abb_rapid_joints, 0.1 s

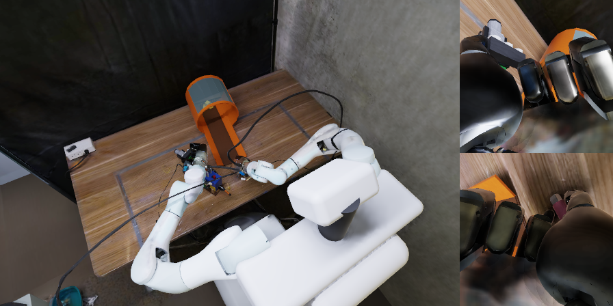R joints 1 -40 -109 -120 -70 -58 54, 443 -72 9, 5 -16 -99, -96 -29 0, 25, tips 36 -139 243, 37 -174 242, 32 -137 143, 51 -142 133, 63 -143 118. L joints 33 61 42 -130 111 -32 -23, 577 155 184, 84 39 -38, 42 -91 -1, 52, tips -47 136 237, -47 199 237, -17 148 143, 1 156 132, 19 160 122. Camera -127 333 1249, 48 -28 -83, -50 -86 0
T_ROB_R: MoveAbsJ [0.5,-39.9,-108.9,-120.1,-69.6,-58.4,54.1], vmax, fine, tool0;
T_ROB_R: g_MoveTo 25.2;
T_ROB_R: Set_thumb [35.5,-139.5,242.7];
T_ROB_R: Set_index [37.4,-173.8,242.2];
T_ROB_R: Set_middle [31.6,-137.0,143.4];
T_ROB_R: Set_ring [50.8,-142.0,132.8];
T_ROB_R: Set_little [62.5,-143.5,118.2];
T_ROB_L: MoveAbsJ [33.3,61.0,41.6,-130.0,110.9,-31.5,-22.7], vmax, fine, tool0;
T_ROB_L: g_MoveTo 51.7;
T_ROB_L: Set_thumb [-46.5,135.6,236.9];
T_ROB_L: Set_index [-47.1,198.7,237.0];
T_ROB_L: Set_middle [-17.1,148.2,143.2];
T_ROB_L: Set_ring [0.6,156.0,132.4];
T_ROB_L: Set_little [18.9,160.3,121.9];

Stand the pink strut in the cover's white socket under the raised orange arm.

T_ROB_R: MoveAbsJ [0.6,-39.9,-108.9,-120.1,-69.6,-58.4,54.2], vmax, fine, tool0;
T_ROB_R: g_MoveTo 0.0;
T_ROB_R: Set_thumb [37.7,-145.1,240.0];
T_ROB_R: Set_index [38.6,-166.3,239.0];
T_ROB_R: Set_middle [31.6,-137.1,143.3];
T_ROB_L: g_MoveTo 7.4;
T_ROB_L: Set_little [18.9,160.4,121.8];
